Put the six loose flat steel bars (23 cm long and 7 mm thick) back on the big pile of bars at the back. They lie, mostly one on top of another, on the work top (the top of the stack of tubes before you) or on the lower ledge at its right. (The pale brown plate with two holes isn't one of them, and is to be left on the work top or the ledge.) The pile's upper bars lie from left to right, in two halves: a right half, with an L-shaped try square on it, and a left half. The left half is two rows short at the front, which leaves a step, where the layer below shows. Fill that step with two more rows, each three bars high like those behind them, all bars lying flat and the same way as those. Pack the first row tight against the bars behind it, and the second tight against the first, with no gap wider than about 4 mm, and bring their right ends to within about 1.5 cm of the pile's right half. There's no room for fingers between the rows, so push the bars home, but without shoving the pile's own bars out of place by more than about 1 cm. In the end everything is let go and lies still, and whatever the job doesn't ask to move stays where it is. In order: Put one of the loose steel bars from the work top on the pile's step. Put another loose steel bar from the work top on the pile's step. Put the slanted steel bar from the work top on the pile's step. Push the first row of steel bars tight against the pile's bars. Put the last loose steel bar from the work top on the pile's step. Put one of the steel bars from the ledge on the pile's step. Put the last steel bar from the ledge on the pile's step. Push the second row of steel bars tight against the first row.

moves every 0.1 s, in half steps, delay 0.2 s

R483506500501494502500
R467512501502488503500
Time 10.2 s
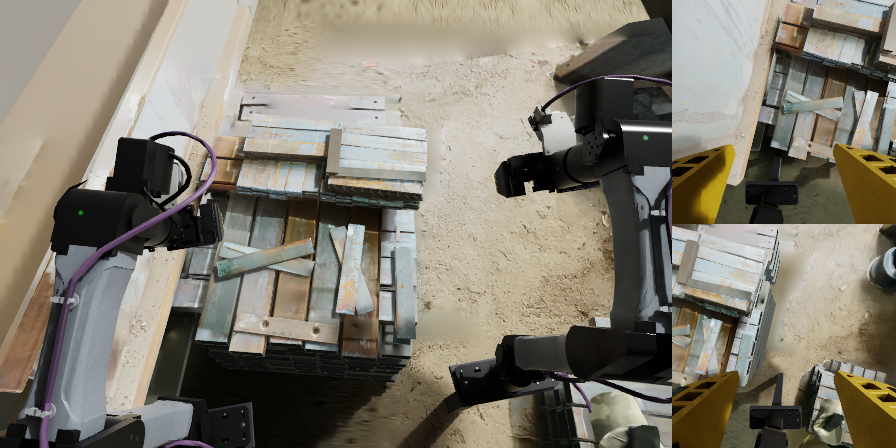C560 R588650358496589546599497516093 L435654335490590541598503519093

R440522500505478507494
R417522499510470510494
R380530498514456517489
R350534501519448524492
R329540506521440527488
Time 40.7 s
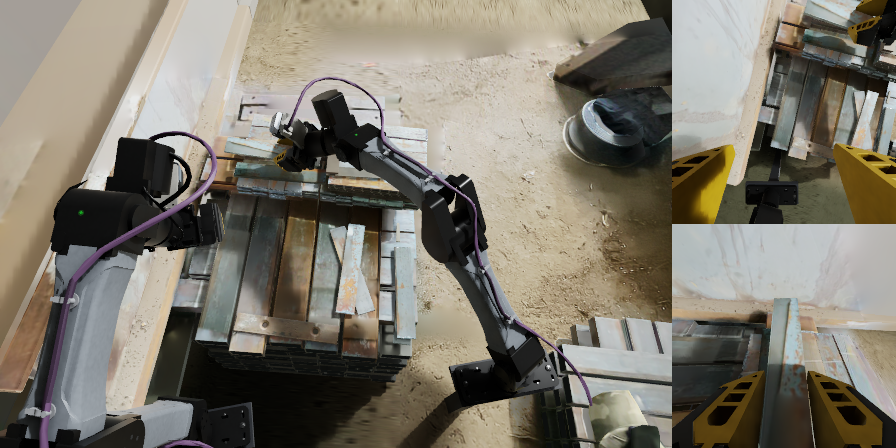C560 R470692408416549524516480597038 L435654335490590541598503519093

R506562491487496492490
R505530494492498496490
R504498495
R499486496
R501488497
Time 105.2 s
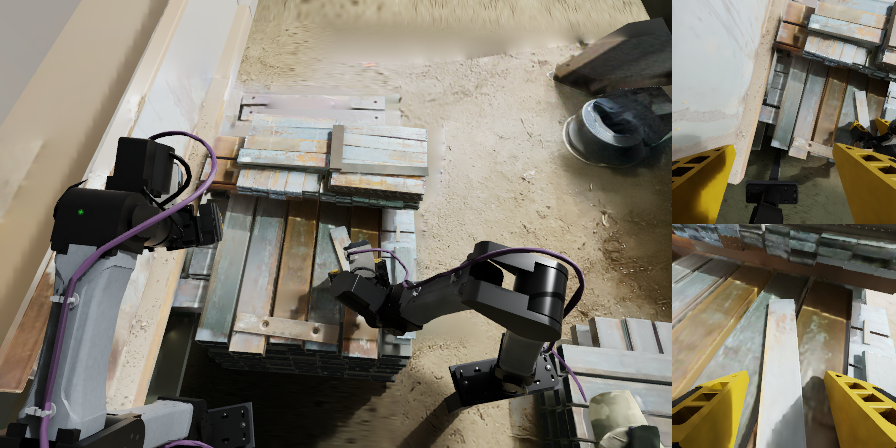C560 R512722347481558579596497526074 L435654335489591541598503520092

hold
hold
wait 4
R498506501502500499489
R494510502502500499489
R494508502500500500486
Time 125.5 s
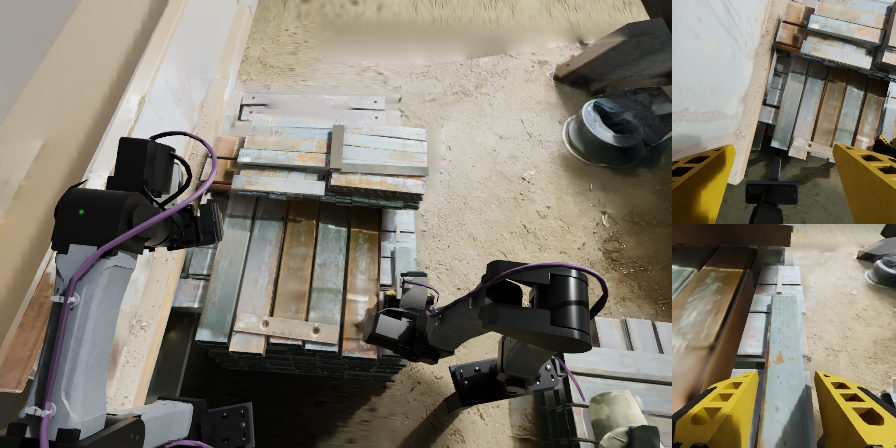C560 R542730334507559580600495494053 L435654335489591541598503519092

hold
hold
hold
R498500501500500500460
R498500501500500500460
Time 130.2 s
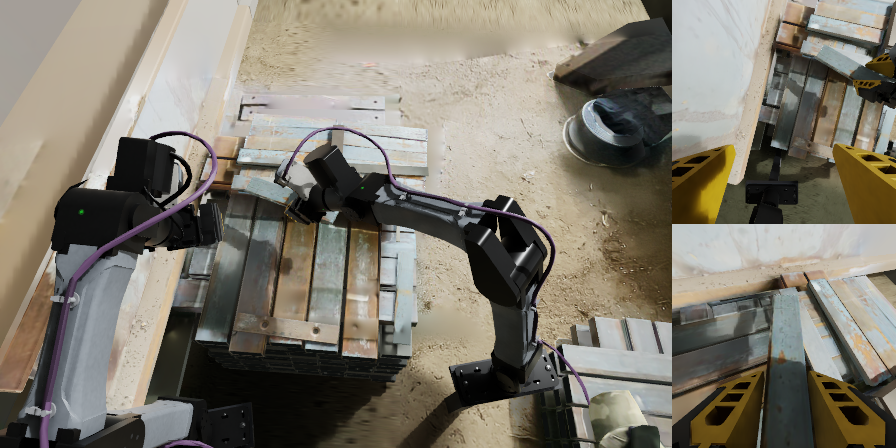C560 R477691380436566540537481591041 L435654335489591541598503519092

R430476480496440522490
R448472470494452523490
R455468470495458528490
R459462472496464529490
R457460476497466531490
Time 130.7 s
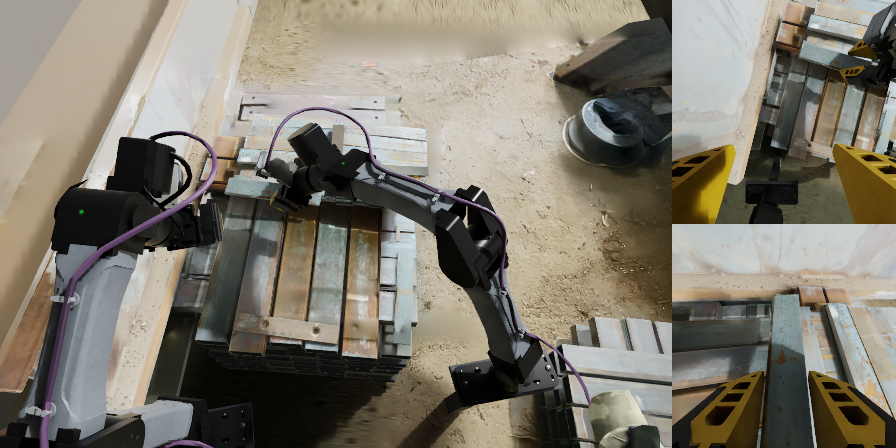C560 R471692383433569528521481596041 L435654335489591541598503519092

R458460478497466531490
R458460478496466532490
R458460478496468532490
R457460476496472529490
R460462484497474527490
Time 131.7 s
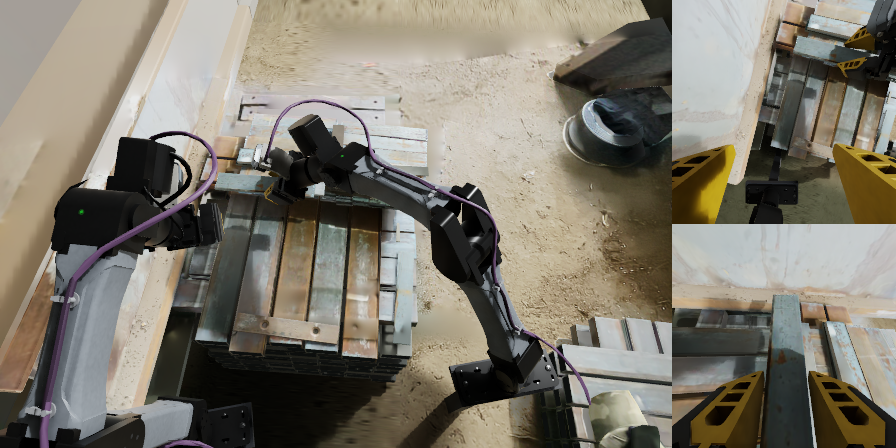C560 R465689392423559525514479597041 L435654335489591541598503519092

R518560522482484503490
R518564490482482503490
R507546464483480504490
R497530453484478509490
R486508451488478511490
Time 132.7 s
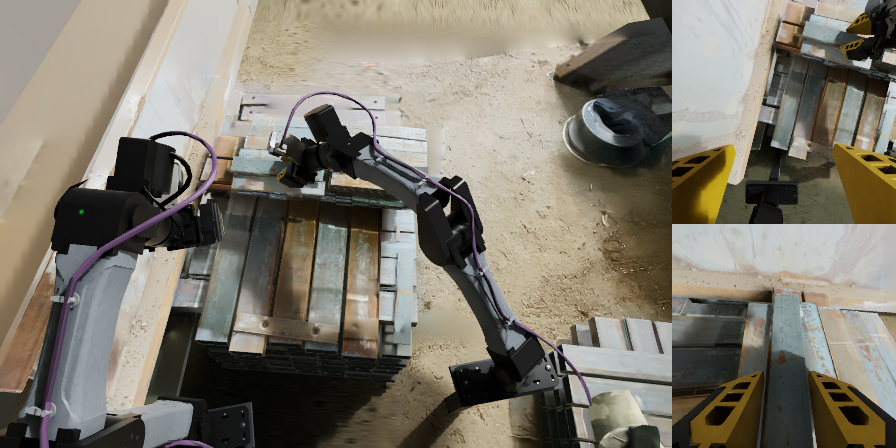C560 R471700404424560526516478596041 L435654335489591541598503519092

R493500454485484506490
R493498459486486505490
R496494466490490502490
R496486476492494503490
R497484482494496502490
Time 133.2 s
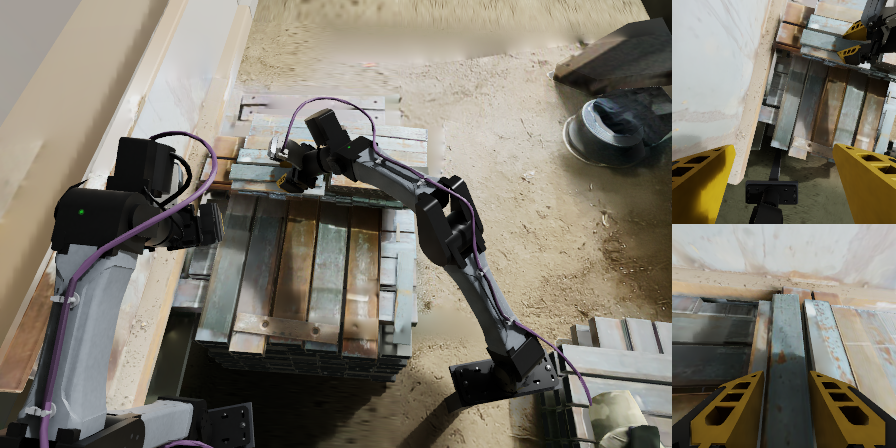C560 R470702401422559519510483598041 L435654335489591541598503519092

R496482488
R497482492
R496482498
R496482501
R496484505
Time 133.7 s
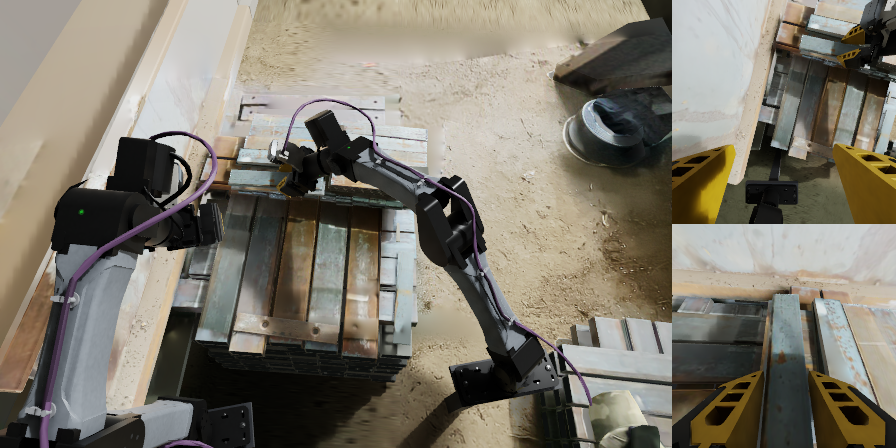C560 R470702398422560515509487599041 L435654335489591541598503519092

R497484507
R497484507505500504490
R497484507
R502492503
R507498500
R512506499
R513512501505500504490
R507510507506500505490
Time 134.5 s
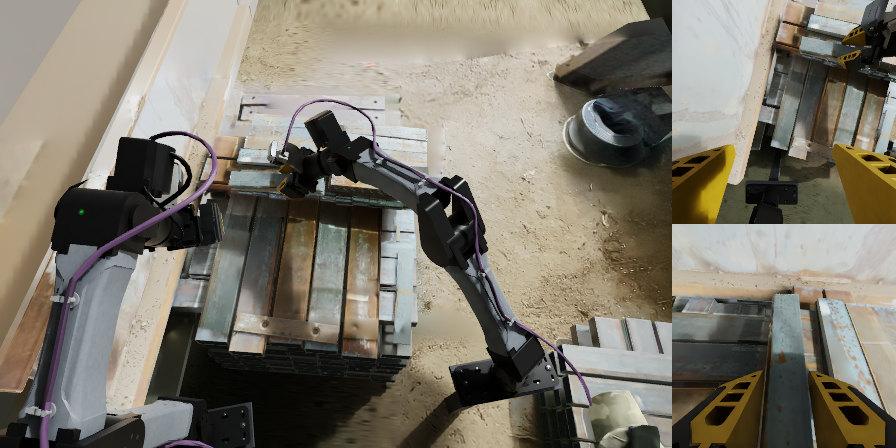C560 R471702397422561514508488599041 L435654335489591541598503519092

R505508511506500505490
R504506512505502504490
R504506512
R505506514504502502514
R505506514504502502506
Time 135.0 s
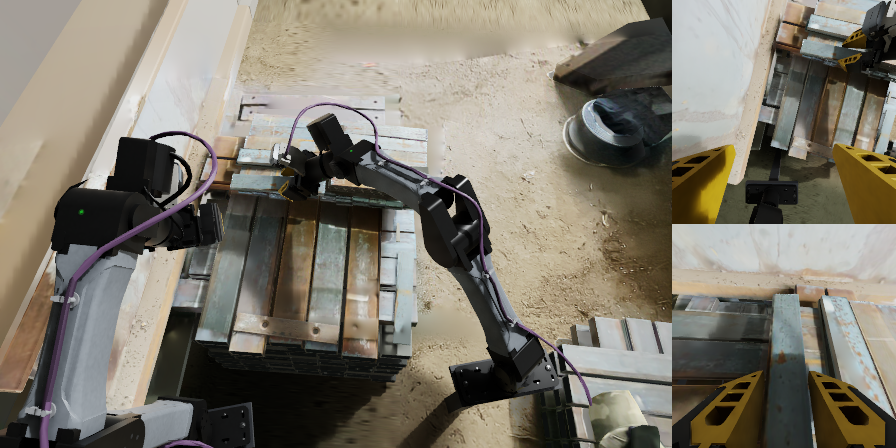C560 R472703396421560514508487599041 L435654335489591541598503519092

R504506512504502502505
R511534505495502493500
R516584499486504483500
R521608495480504478500
R521606495480504478500
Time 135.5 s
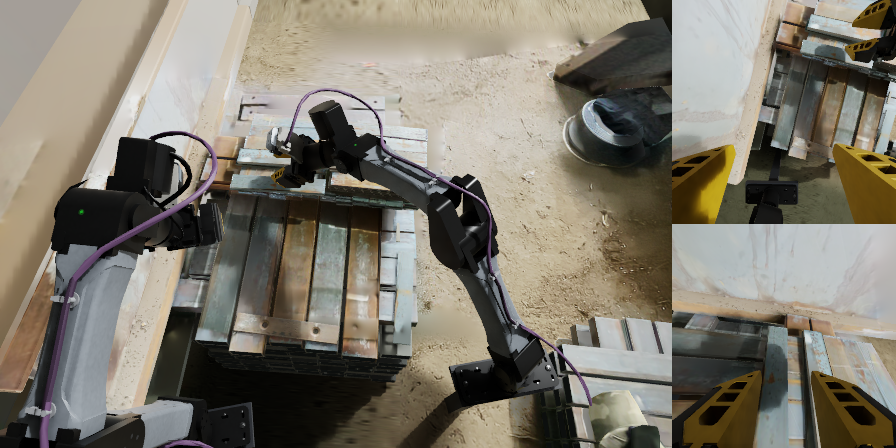C560 R469689398415549519508477597046 L435654335489591541598503519092

R520590494481504479500
R517566493484504480500
R515514473490504485500
R513462455496504491500
R527460406498510494500
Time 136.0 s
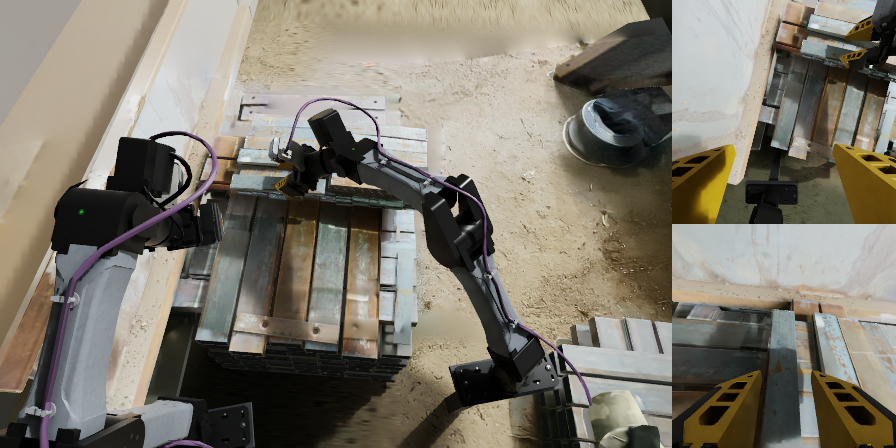C560 R471700396419557515508485599046 L435654335489591541598503519092

R539448363502518499500
R564440356507546510500
R581450378510572515500
R605458423514600520500
R619456457516616523500
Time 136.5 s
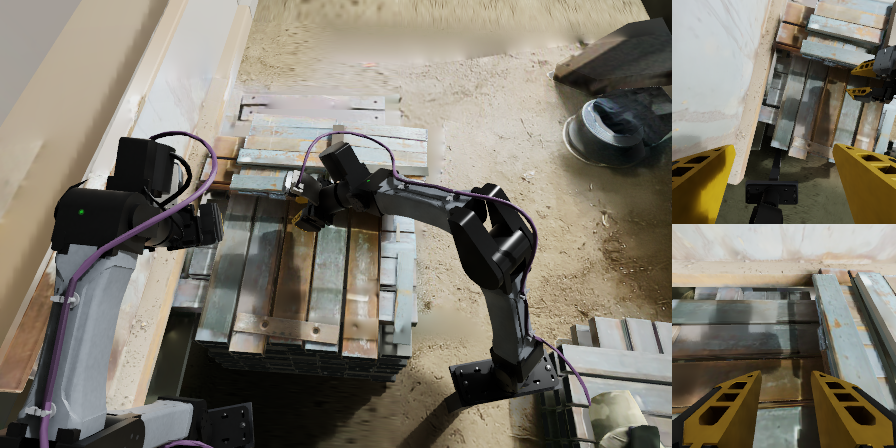C560 R486703368428566520520491598046 L435654335489591541598503519092

R626452471517626527505
R634454468517630527505
R643460464514634527505
R656470458513636525500
R670494453509636520500
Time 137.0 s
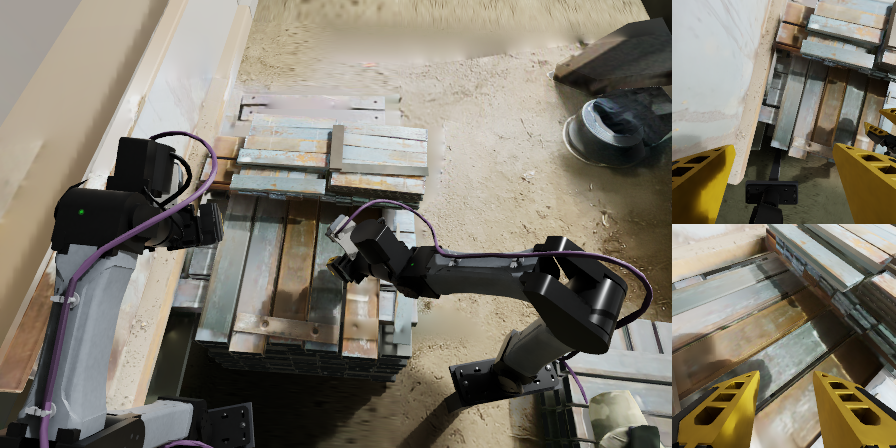C560 R510706348454564562574489566051 L435654335489591541598503519092

R684516446507634514500
R667546453507610507500
R650564460511588502500
R615572474513560498500
R583568484515538497500
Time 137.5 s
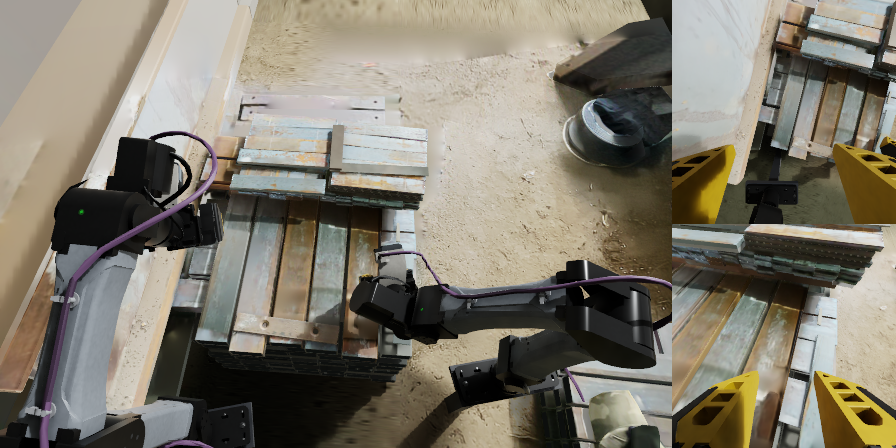C560 R531712335496564577600498506052 L435654335489591541598503519092

R550538495517522500500
R526516502517512503500
R509496506518508505500
R505486507517504503500
R507484507516504499500
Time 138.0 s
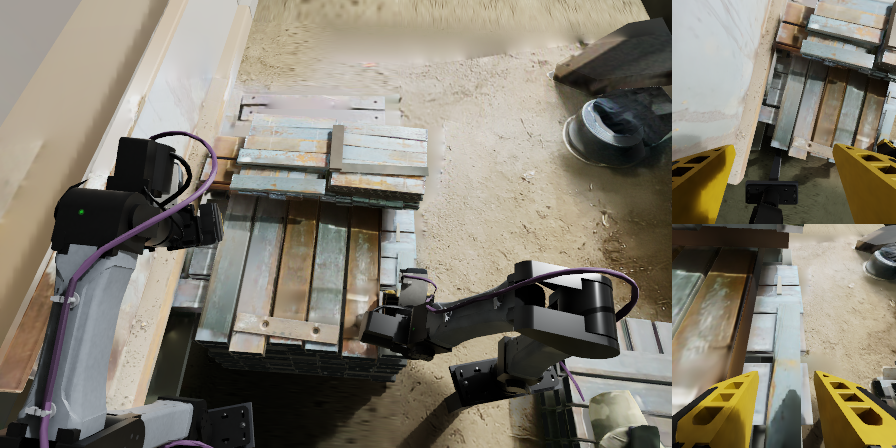C560 R540725331509564576600497491052 L435654335489591541598503519092

R511484505514502495500
R512484506515502494500
R513484505514502493500
R512498504513502494500
R512512504508500494500
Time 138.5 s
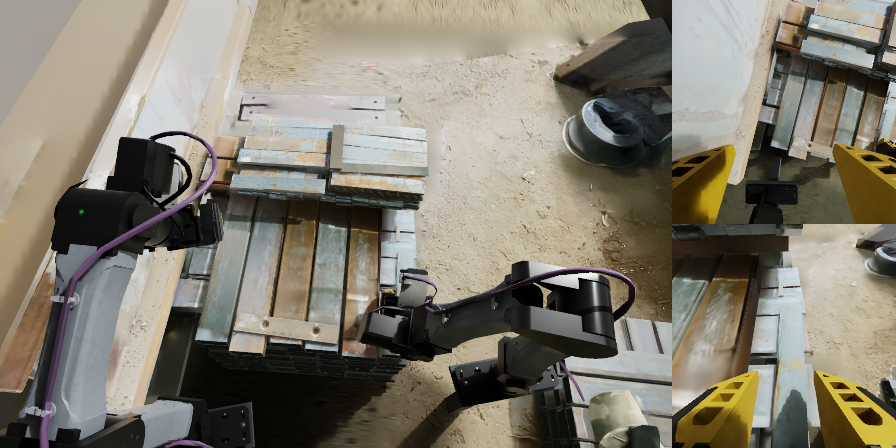C560 R540724332509562578599499490052 L435654335489591541598503519092

R511534502505500494500
R502544503
R495538503
R491528504503500505500
R489512505503500508500
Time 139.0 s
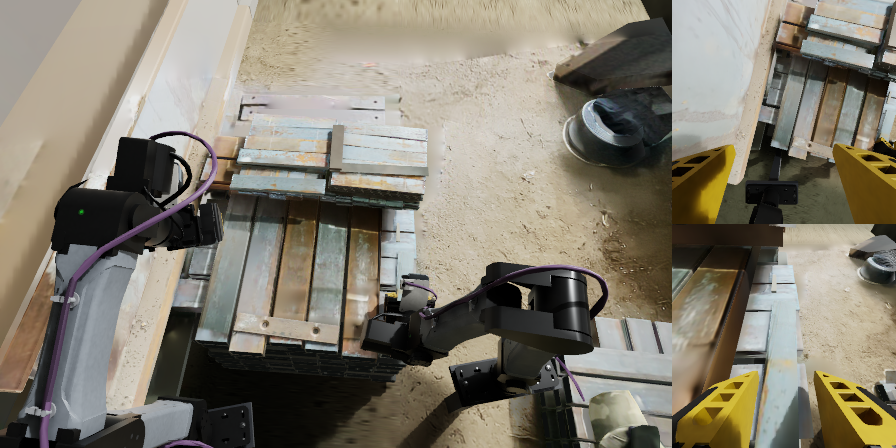C560 R542731332512559580599494489052 L435654335489591541598503519092

R492506503
R495500503
hold
hold
hold
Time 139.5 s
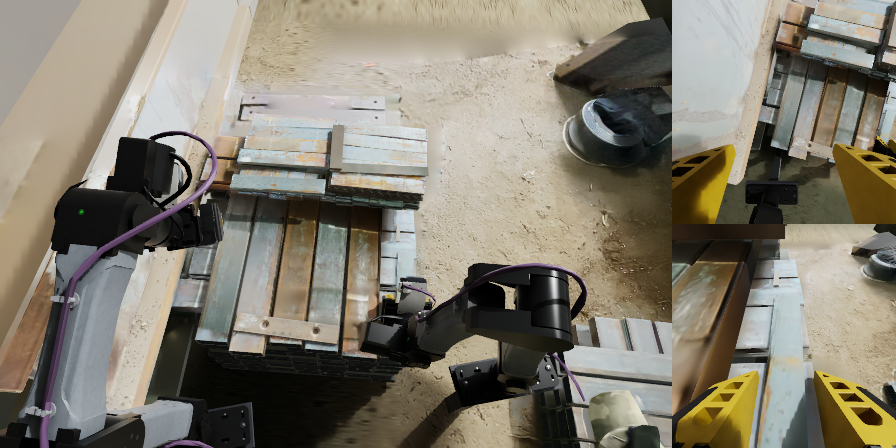C560 R541732332510559580599497489052 L435654335489591541598503519092

hold
R501498502501500497460
R501498502501500497460
R503500501501500497463
R503500501501500497463
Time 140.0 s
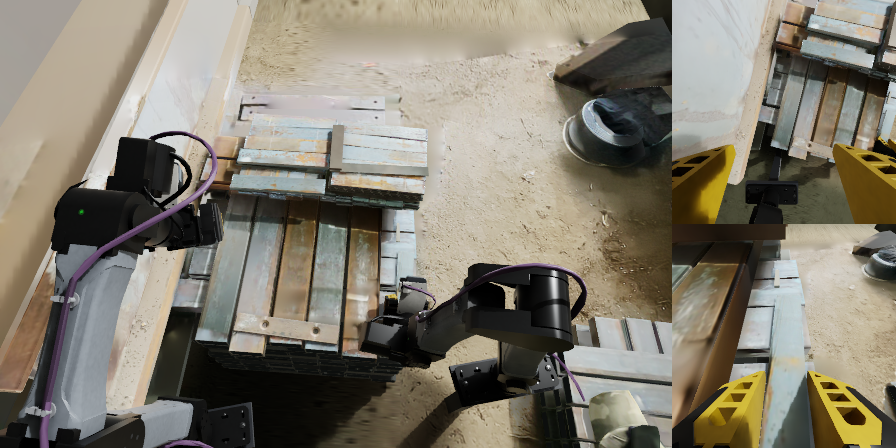C560 R541732332510559580599498489038 L435654335489591541598503519092

R502498499501500497463
R493454517
R483408536
R454350542
R420306543
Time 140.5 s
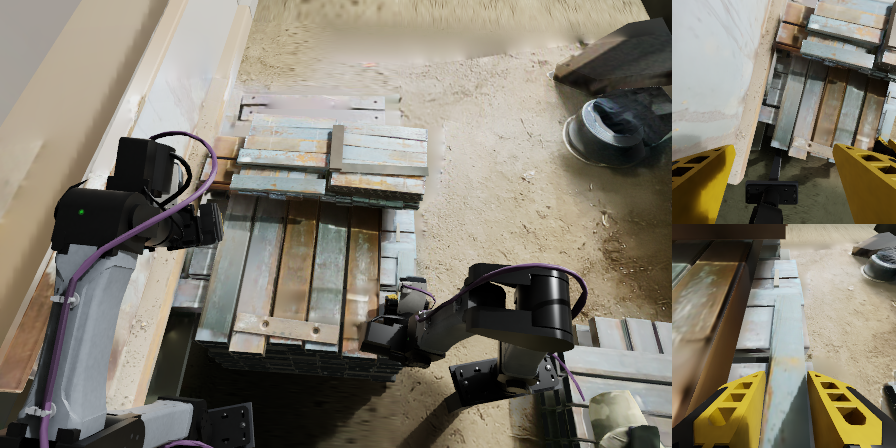C560 R541727334512560579599495488038 L435654335489591541598503519092

R409290534
R423294526500496493490
R467362513498496487490
R502424503498498487490
R525476497497498485490
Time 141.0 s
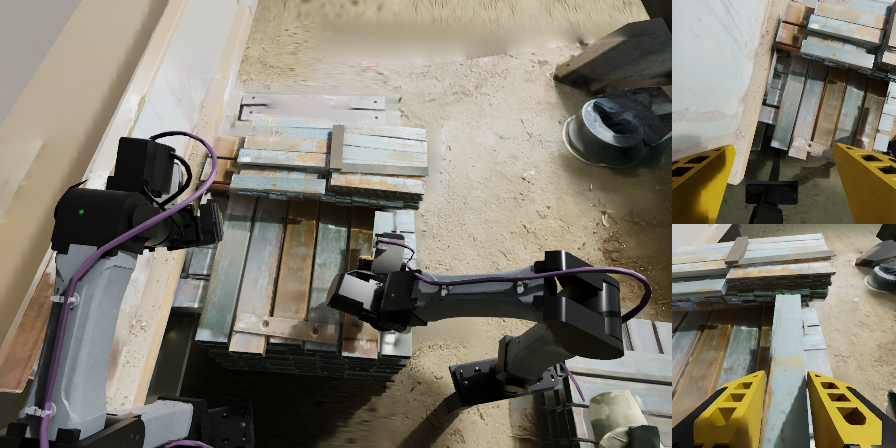C560 R521694341507558581599503489038 L435654335489591541598503519092

R520482498499500491490
R508480502
R502478503
R498478504502500506490
R496478505503500508490
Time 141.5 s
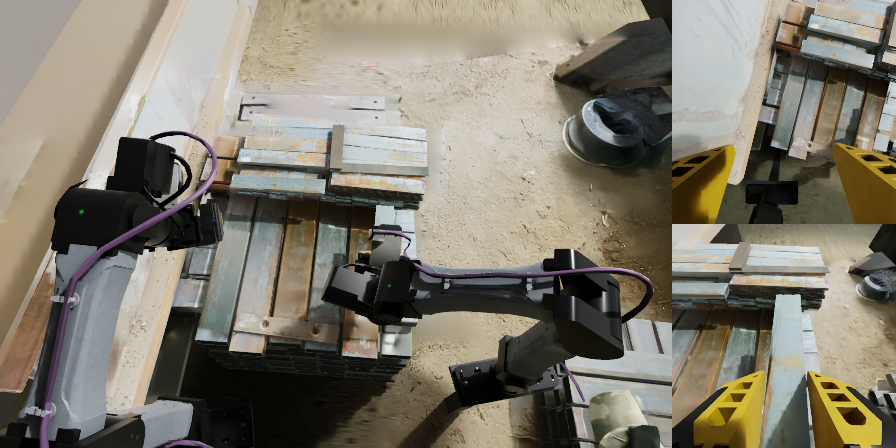C560 R525693340512559580599493490038 L435654335489591541598503519092

R495478503503500508490
R492484503503500508490
R492490503
R494494502
R496496501
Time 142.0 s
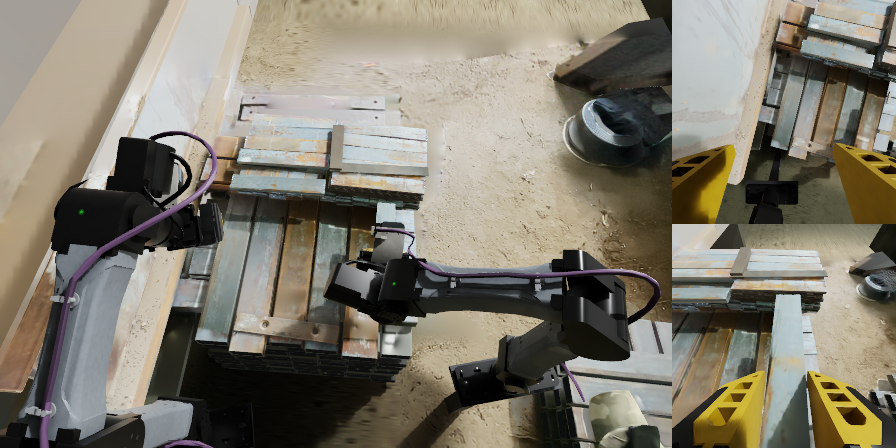C560 R525691341511559580599495490038 L435654335489591541598503519092

R496496501
R496498501
hold
R491498504500494500490
R483498507500488500490
R461496515502470499490
R442498521502454499490
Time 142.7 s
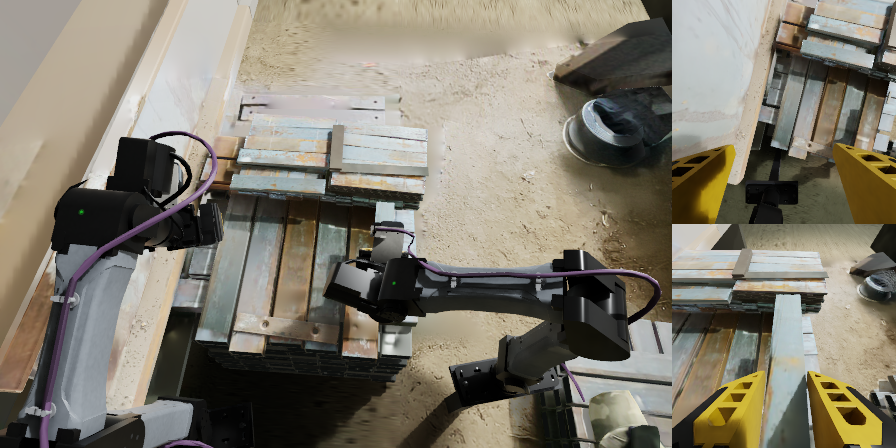C560 R524690341510559580600495492038 L435654335489591541598503519092

R416502529502430496490
R393506535503412491490
R369502539504396492490
R351494537507386495490
R338490537507378500490
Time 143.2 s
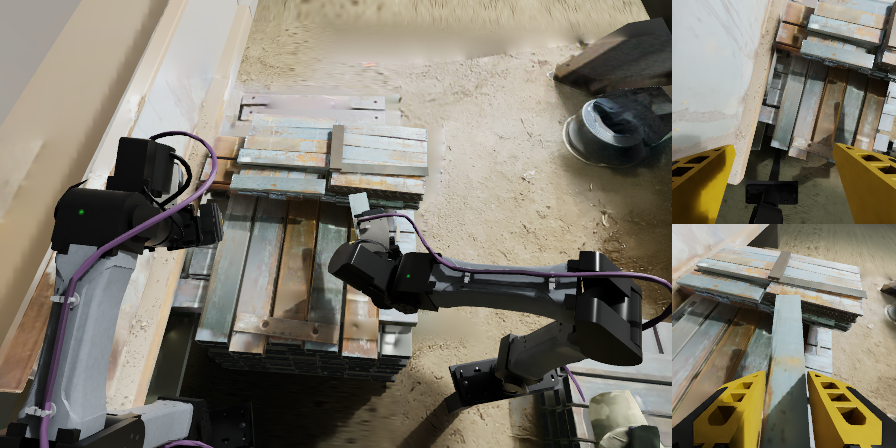C560 R515690348485560579596490526038 L435654335489591541598503519092

R329494533507372500490
R316490550508370502490
R305472562511370509490
R309462579513380515490
R321466582513390515490
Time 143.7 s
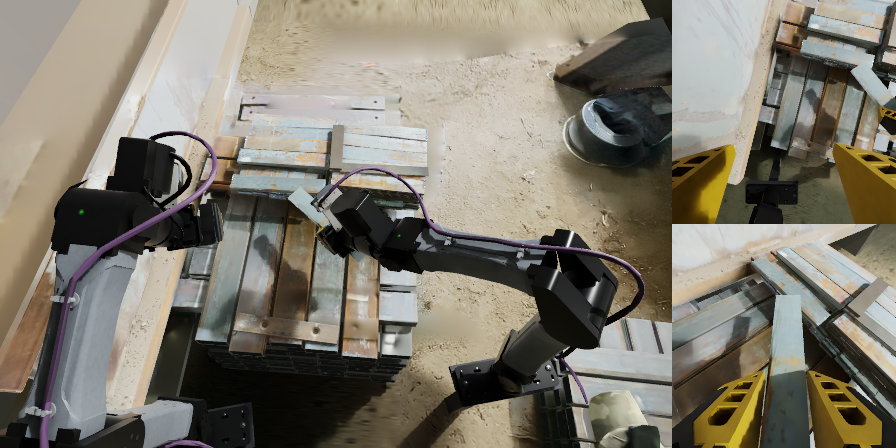C560 R491690368444564553557484581038 L435654335489591541598503519092

R350484579509402513490
R376504574506412508490
R420528563497432507490
R455542555492448506490
R485560527482462505490
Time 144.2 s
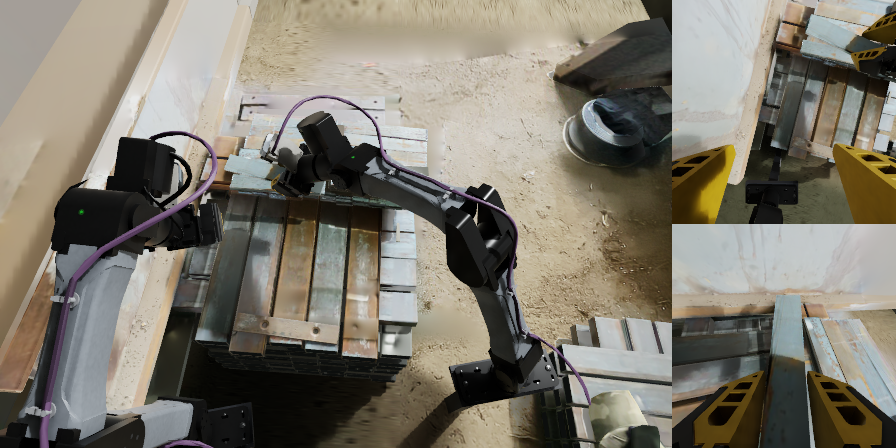C560 R469684393426558533523476594038 L435654335489591541598503519092

R495568511478470508490
R492562488478474510490
R481548476480476514490
R470526474485476517490
R467516474488478518490
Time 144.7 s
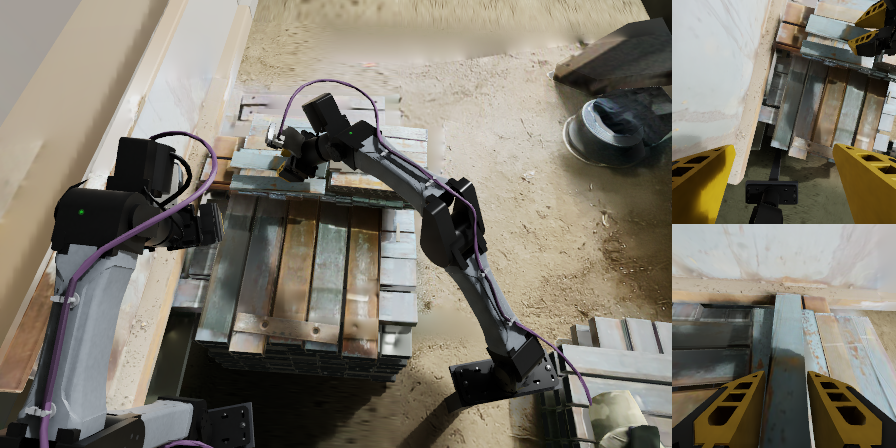C560 R472693402427564523515483597038 L435654335489591541598503519092

R469516476490480517490
R469516480491480516490
R469516480491480516490
R469516480491480516490
R474512479493482515490
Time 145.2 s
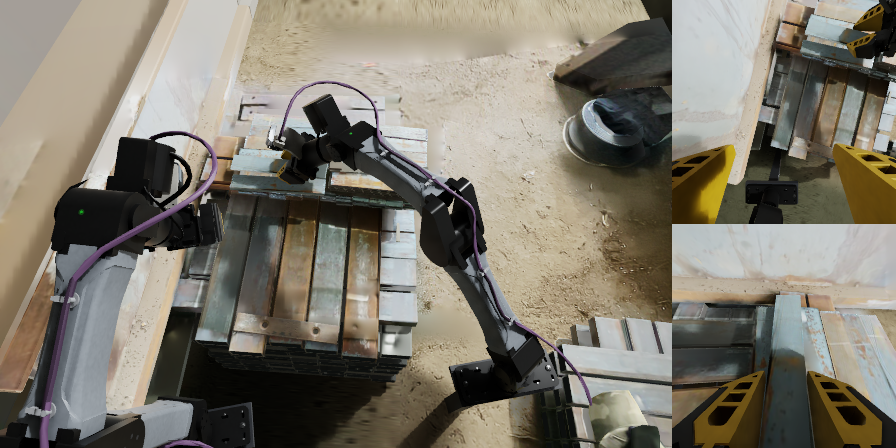C560 R472694401425563521514484598038 L435654335489591541598503519092

R477500484496484515490
R481484486497488514490
R485482489499490513490
R492488491498494508490
R495494493
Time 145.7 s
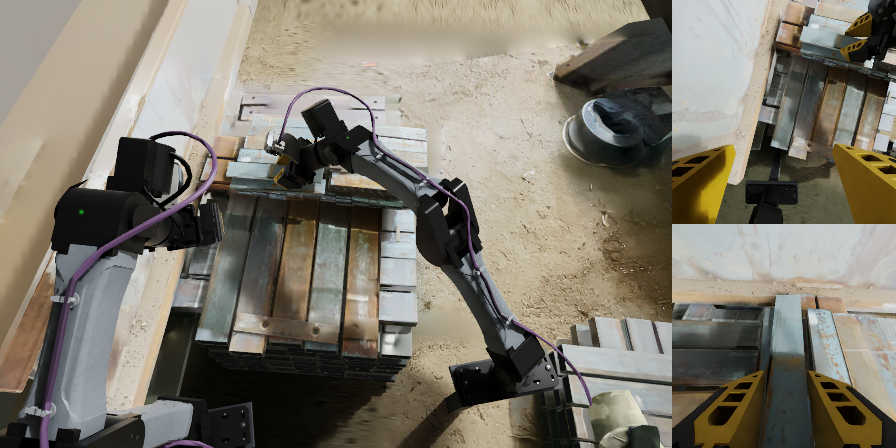C560 R468696400421559514508487599038 L435654335489591541598503519092

R499500496
R502504496
R503504498
R503506498
R503506498
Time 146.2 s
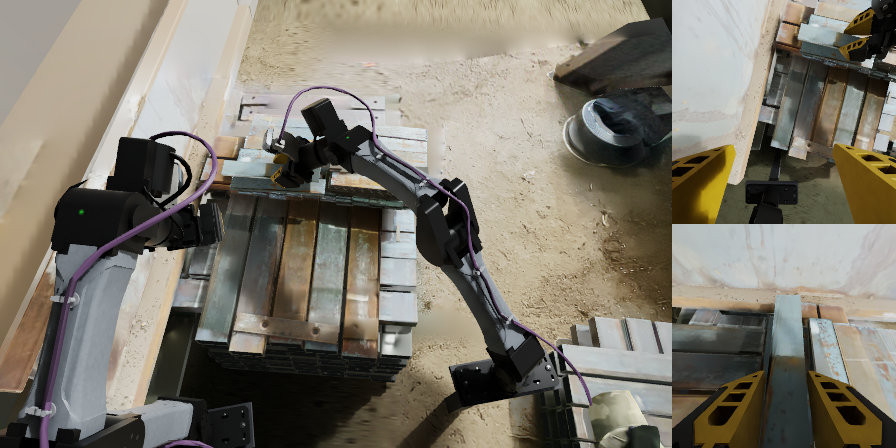C560 R468695399419558513507487599038 L435654335489591541598503519092

R503506498
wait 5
R503496501
R503496501
R508502502
R514506503
R522514504
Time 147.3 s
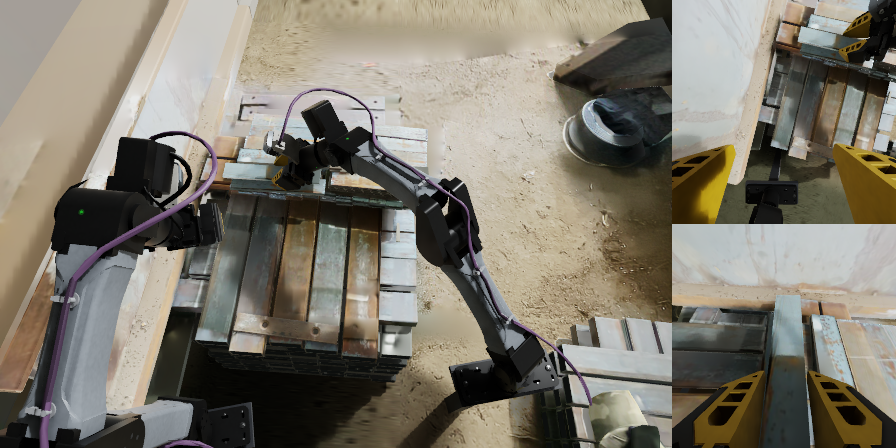C560 R468697399420559512507489599038 L435654335489591541598503519092

R526508509505500504490
R527498511507502503490
R524502510
R522502511
R521502510
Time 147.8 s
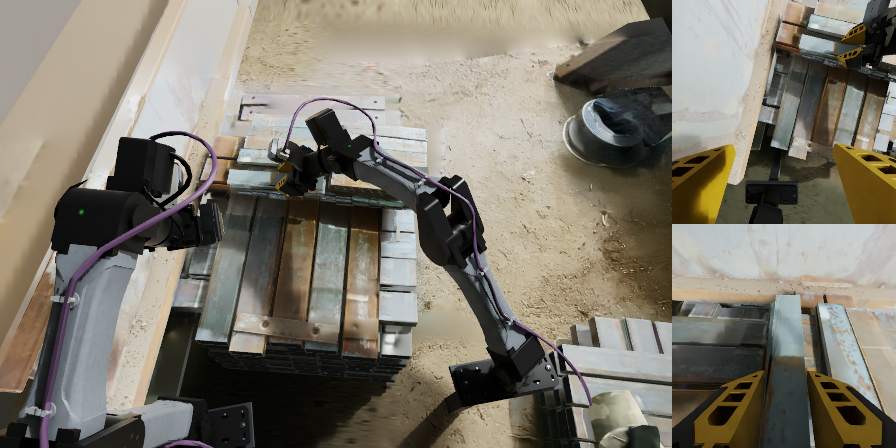C560 R470701398419558512507489599038 L435654335489591541598503519092

R521502510
R521502510
R521502510501502497514
R521502510501502497508
R520502511501502497507
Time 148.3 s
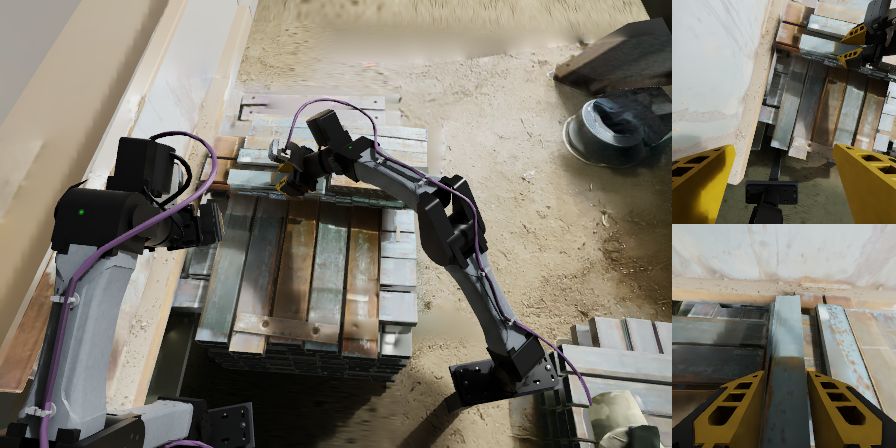C560 R470701398419557512507489599043 L435654335489591541598503519092

R512502504
R502502496
R501504494
R498502494
R497490492
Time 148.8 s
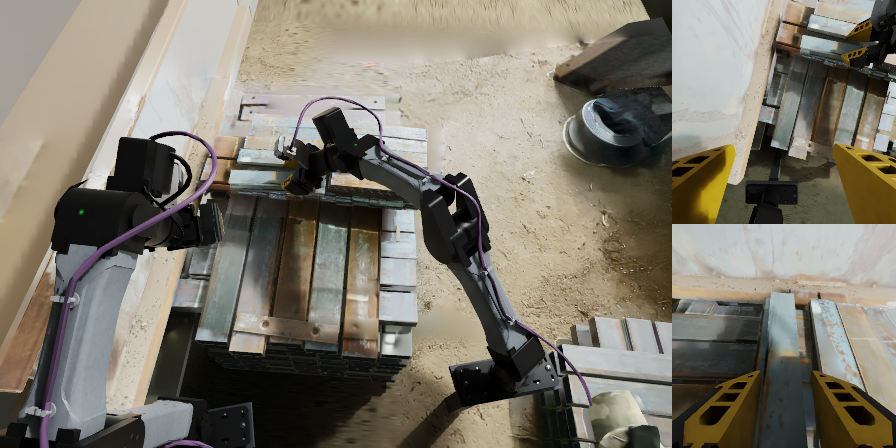C560 R473701400419557513508488599046 L435654335489591541598503519092

R499476491
R491462494512512489522
R482450495527522483522
R477452502542532480535
R468466496547536477524
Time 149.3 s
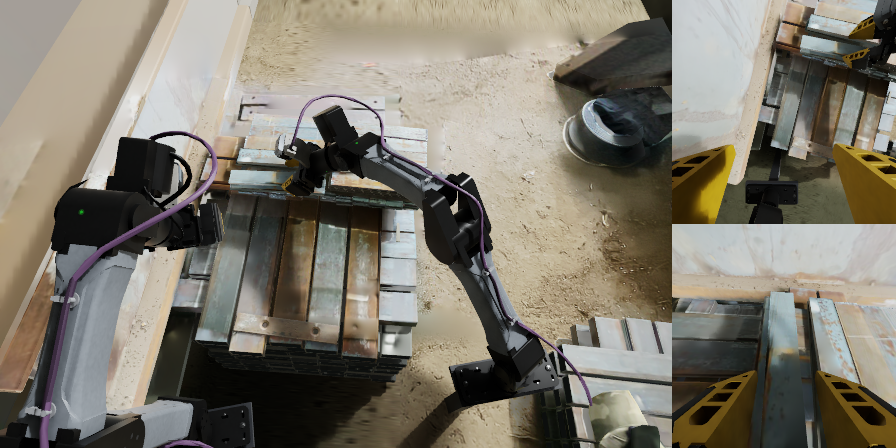C560 R474696400423560522513481597072 L435654335489591541598503519092

R472508502537530484515
R483542517526524489500
R495552525515518494500
R499542530510514498500
R493526525508508502500
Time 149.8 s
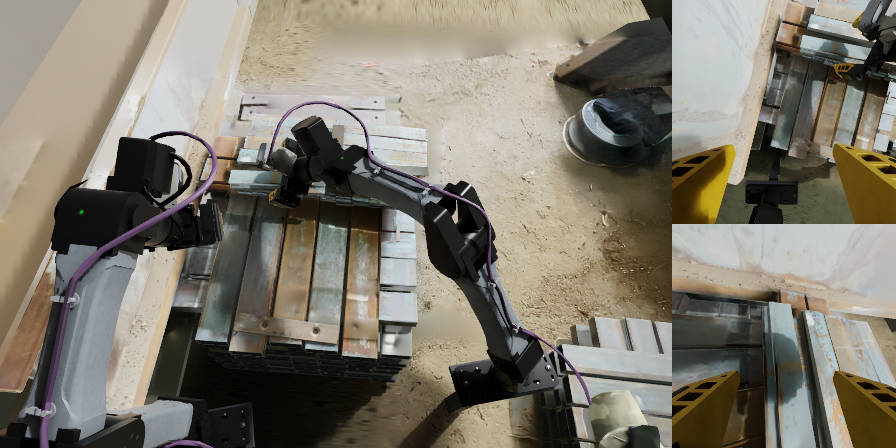C560 R470696396433563539520464591092 L435654335489591541598503519092

R491524518507506503500
R493528515504504499500
R494530512
R494526512
R494526512
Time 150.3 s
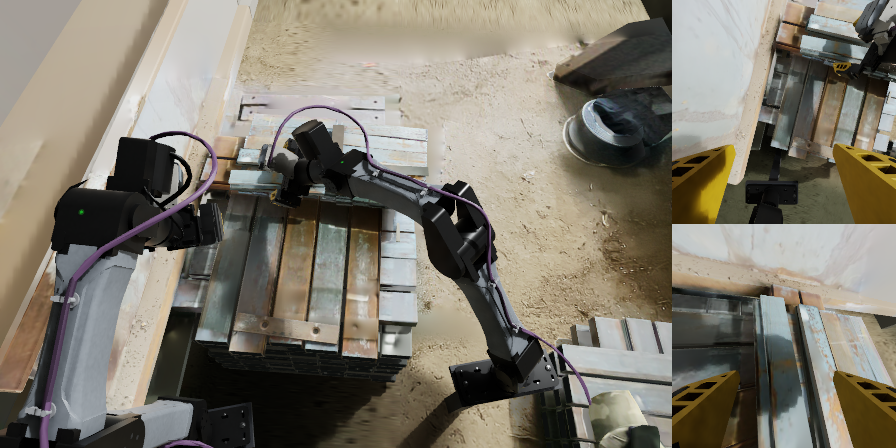C560 R470696397433561542521462590092 L435654335489591541598503519092

R492526510
R493528507
R495528503
R496522501
R497504499
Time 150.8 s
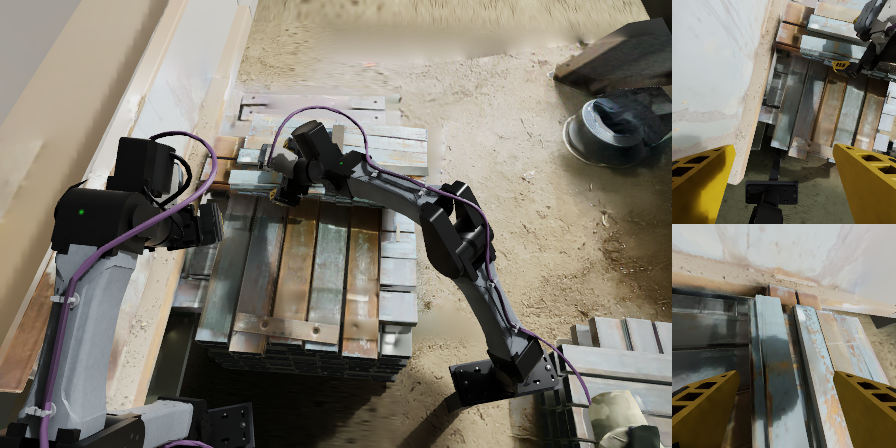C560 R470699399434561544523460589092 L435654335489591541598503519092

R497494499
R498490501
R497492499
R497492499
R497492499
R498492501
R498492501
R498494501
hold
